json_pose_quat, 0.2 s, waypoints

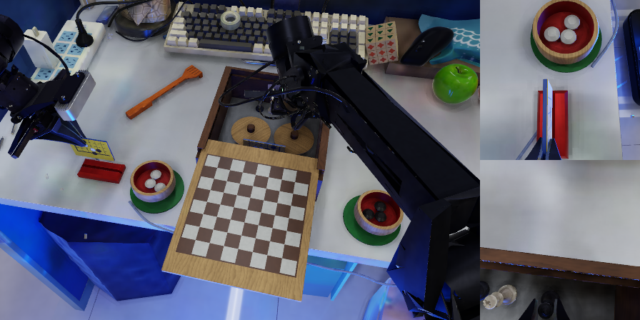R 588 -56 71, 60 3 -80, 4 -100 0, 10. L 440 282 93, -3 -57 -82, -100 5 0, 3. Camera 75 -28 605, 57 8 -82, 13 -99 0
{"right": {"position": [0.588, -0.056, 0.071], "rotation": [0.009, -0.949, -0.020, -0.315], "gripper": 0.010}, "left": {"position": [0.440, 0.282, 0.093], "rotation": [0.215, 0.656, -0.693, 0.206], "gripper": 0.003}}

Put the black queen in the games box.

{"right": {"position": [0.589, -0.054, 0.070], "rotation": [0.010, -0.948, -0.024, -0.316], "gripper": 0.020}, "left": {"position": [0.451, 0.248, 0.116], "rotation": [0.214, 0.660, -0.690, 0.206], "gripper": 0.000}}
